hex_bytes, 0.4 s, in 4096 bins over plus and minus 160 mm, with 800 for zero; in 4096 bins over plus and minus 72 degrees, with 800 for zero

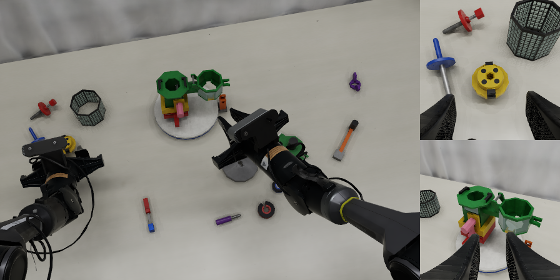R 38 802 415, -55 33 76, 81 -1 59, 22. L -311 925 390, -22 64 73, 96 -1 29, 61. Camera 986, 0 91 42, 100 0 0

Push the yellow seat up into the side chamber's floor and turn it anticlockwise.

800800800800800800CCF80680398A8227FD7F9654
